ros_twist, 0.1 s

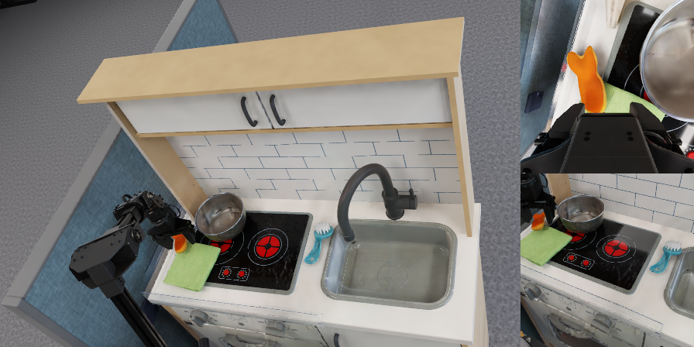R 291 196 56, 9 3 -100, 39 -92 1, 45. Camera -161 -508 906, 53 48 -70, 34 -88 -34

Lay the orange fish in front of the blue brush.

twist: {linear: {x: 0.006, y: 0.023, z: -0.008}, angular: {x: -0.01, y: 0.00, z: 0.09}}
gripper: {position: 0.045}
